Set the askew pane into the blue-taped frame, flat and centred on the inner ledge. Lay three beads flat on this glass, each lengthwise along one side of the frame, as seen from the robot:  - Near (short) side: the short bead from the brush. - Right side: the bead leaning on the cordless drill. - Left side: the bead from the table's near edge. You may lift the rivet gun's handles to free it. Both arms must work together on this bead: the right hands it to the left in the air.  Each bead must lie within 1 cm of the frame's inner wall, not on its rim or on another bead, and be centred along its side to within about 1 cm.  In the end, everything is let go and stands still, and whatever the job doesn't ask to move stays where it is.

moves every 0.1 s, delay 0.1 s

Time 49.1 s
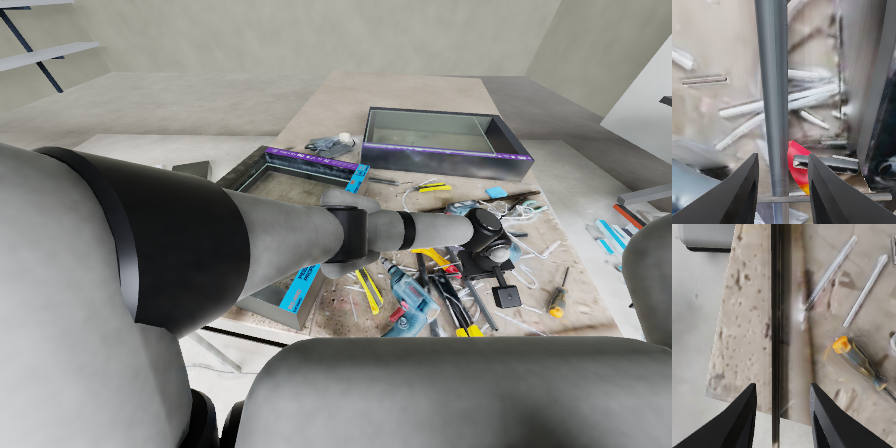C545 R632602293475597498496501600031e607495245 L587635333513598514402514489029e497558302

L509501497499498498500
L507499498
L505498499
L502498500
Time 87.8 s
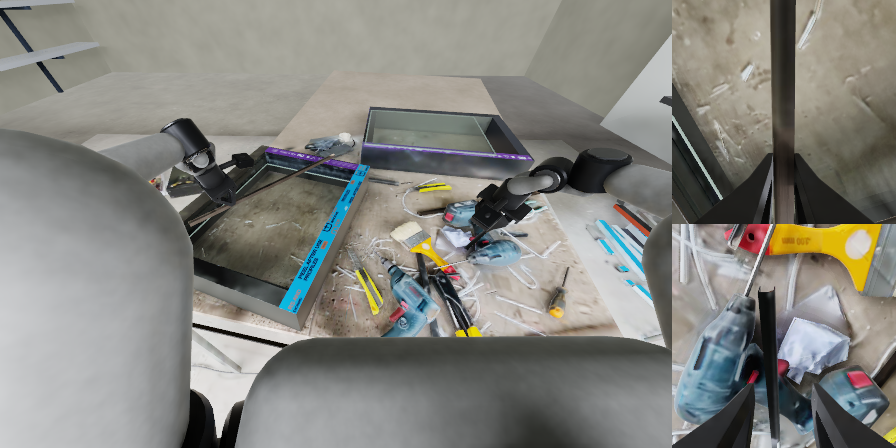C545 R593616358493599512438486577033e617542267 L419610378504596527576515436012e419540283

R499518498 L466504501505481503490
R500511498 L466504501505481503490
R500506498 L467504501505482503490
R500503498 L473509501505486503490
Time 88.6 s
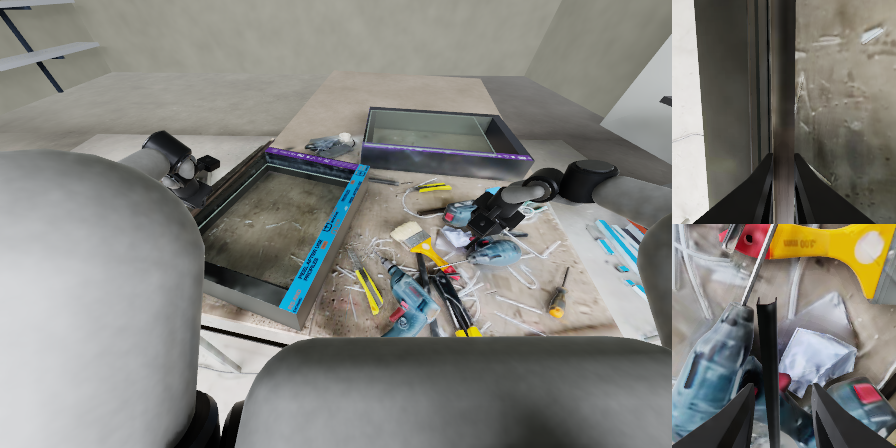C545 R593619358493599512438486577033e617545268 L399615380484591538590529469012e418549282

R500502498 L499505499
hold
L501497503
L501497502
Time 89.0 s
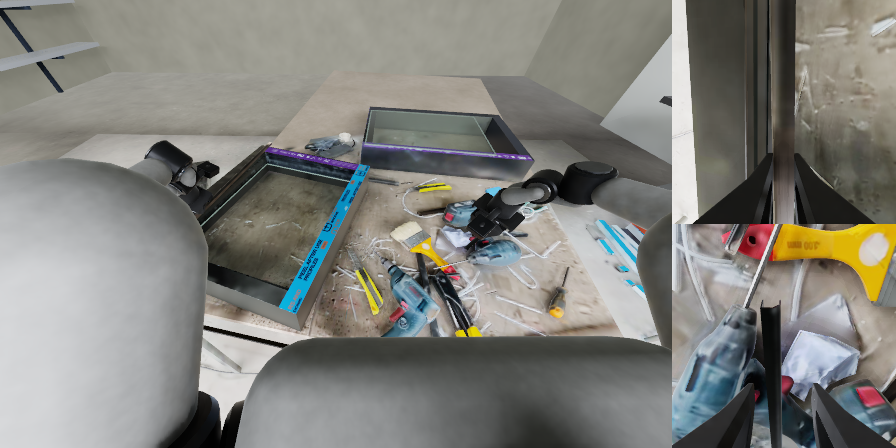C545 R593619357493599512438486577033e617545268 L398618379483591537590530469012e418552282

L501497502
L500497502
L500497501
L500498501
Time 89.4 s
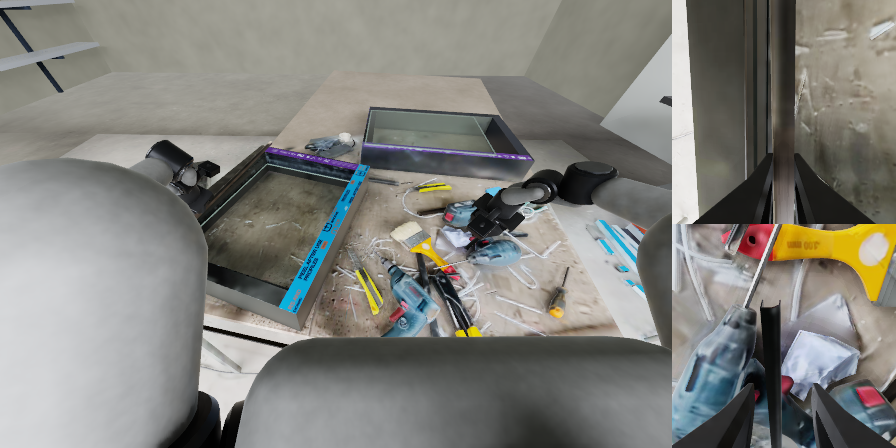C545 R593619357493599512438486577033e617545268 L399618380483591538590530469012e419552282

hold
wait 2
L498510499501500500507
L496519498
L495526496
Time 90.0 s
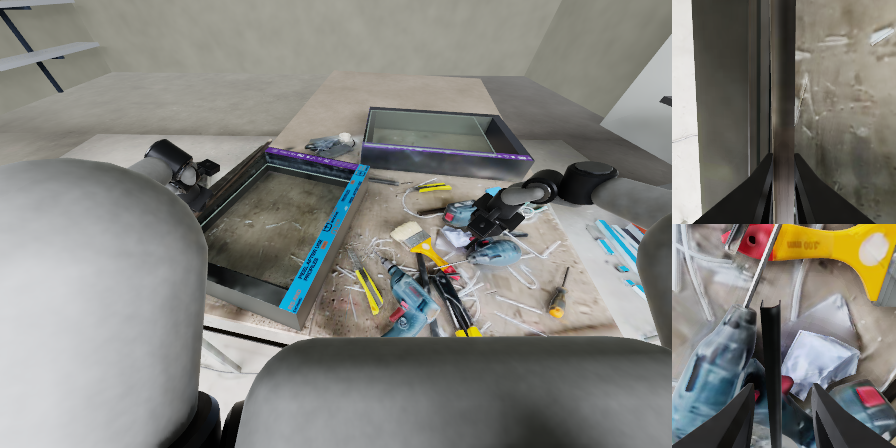C545 R593619357493599512438486577033e617545268 L398618381484590540590530469012e419553282

L495531492500499501500
L496519493
L496508493
L496503493
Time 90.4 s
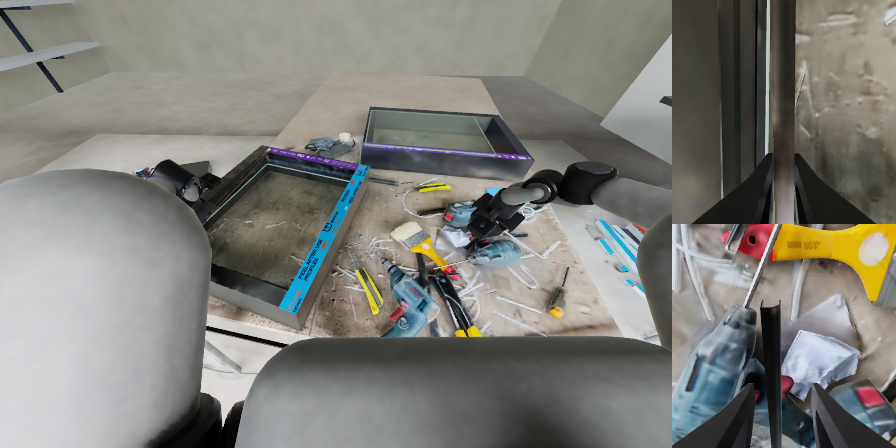C545 R593619357493599512438486577033e617545268 L397628377483590539590530469012e418557280

L494500493
L493499492
L493503489
L493506491498499501500
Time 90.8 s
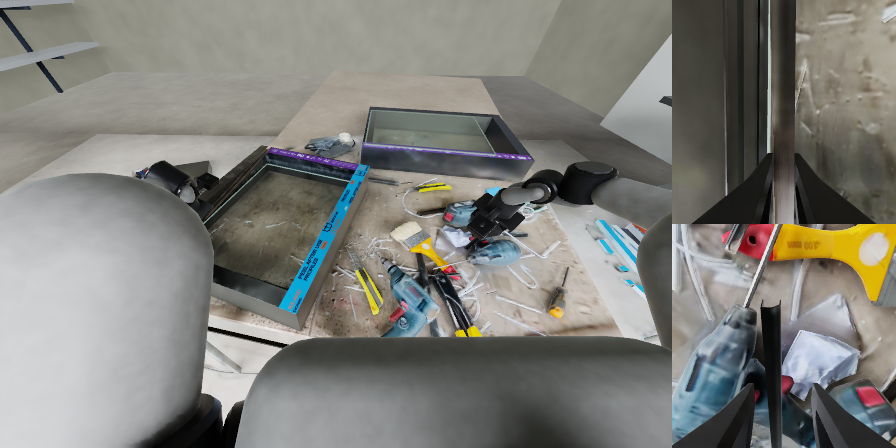C545 R593619357493599512438486577033e617545268 L397626377484589542590530469012e417556279

L494508492496499502500
L495509494494499502500
L498509495494499502500
L502505499495500501500
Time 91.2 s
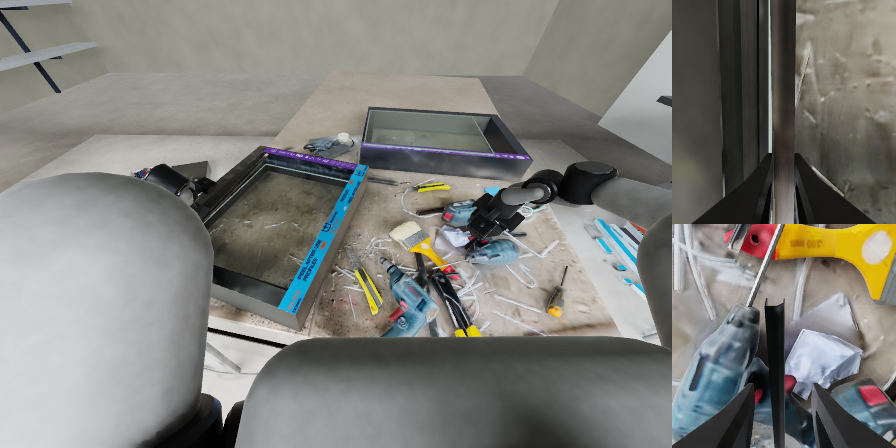C545 R593619357493599512438486577033e617545268 L394629375481591536590531469012e418556280

L502504499496500501500
L499504501497500501500
L496505502497500501500
L496506502
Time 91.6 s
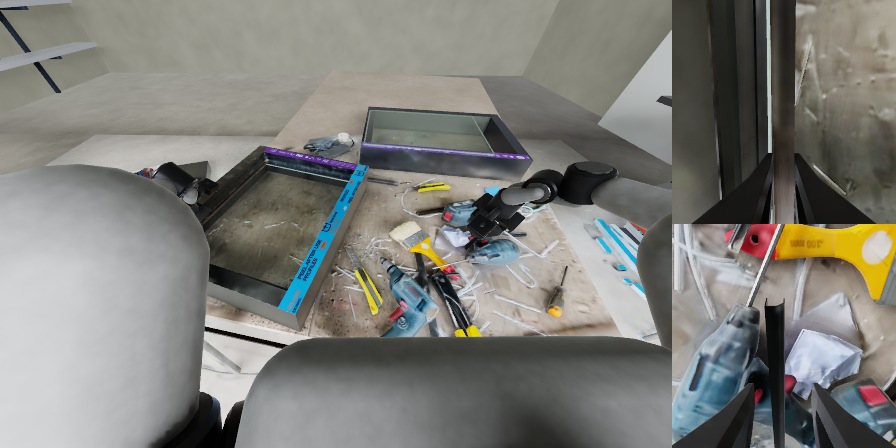C545 R593619357493599512438486577033e617545268 L393630375480593532590531468012e420556283

L496506502
L498506501
L499506500
L499507500
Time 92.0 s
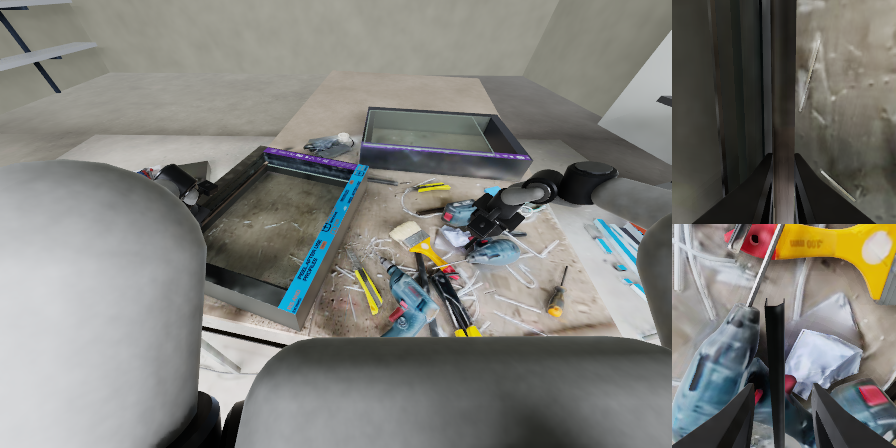C545 R593619357493599512438486577033e617545268 L391632376479593531589531468012e422556285

L500506499
L500504499
L501503498
L501503498
